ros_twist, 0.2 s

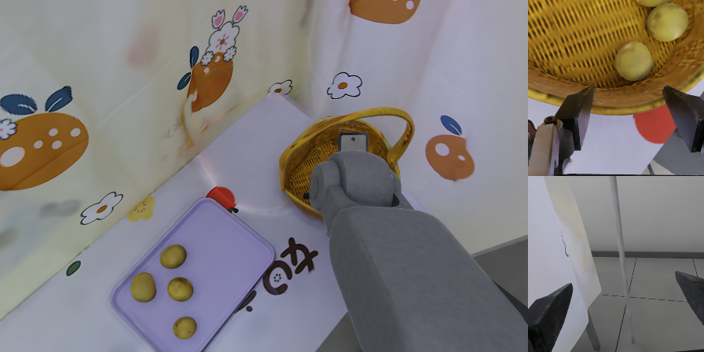R 424 -335 203, 93 26 -28, 26 -96 -1, 88. L 478 110 102, 1 -33 -94, -78 -60 20, 59. Camera 449 386 753, 28 -29 -91, -72 -69 -1

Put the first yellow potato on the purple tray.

right_twist: {linear: {x: 0.000, y: 0.000, z: 0.000}, angular: {x: 0.00, y: 0.00, z: 0.00}}
right_gripper: {position: 0.088}
left_twist: {linear: {x: -0.006, y: -0.033, z: -0.023}, angular: {x: 0.03, y: -0.01, z: -0.01}}
left_gripper: {position: 0.059}
